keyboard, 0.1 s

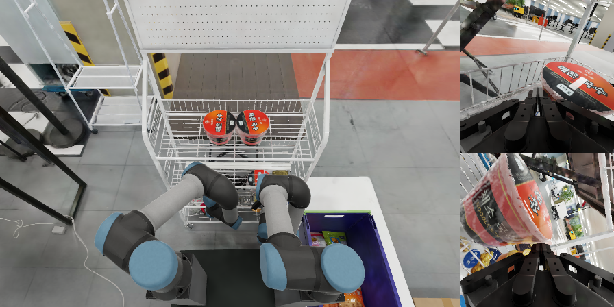R 224 1329 624, 21 21 96, 39 -91 11, 1. L 83 1341 694, 74 29 61, 68 -26 -69, 1. Camera 1817, -1 84 54, 100 1 0

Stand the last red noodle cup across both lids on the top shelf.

R> a5 r2 s2 q1 l1 x1 L> a5 s3 q1 l1 x1
